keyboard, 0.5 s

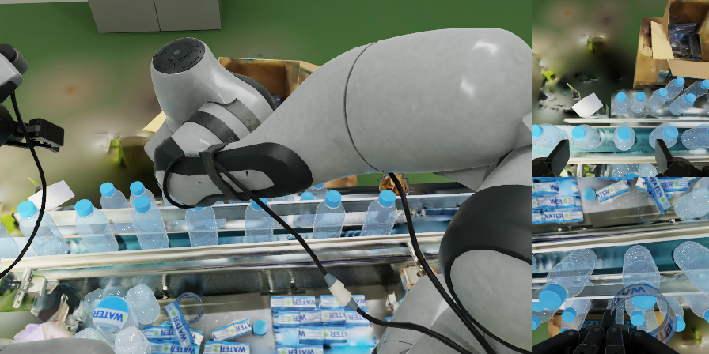R -100 679 503, 2 99 14, -100 2 3, 1. L -377 511 454, -5 88 47, 100 2 5, 90. Camera 1002, 0 79 61, 100 0 0

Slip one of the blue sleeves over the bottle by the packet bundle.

R> r1 s1 x1
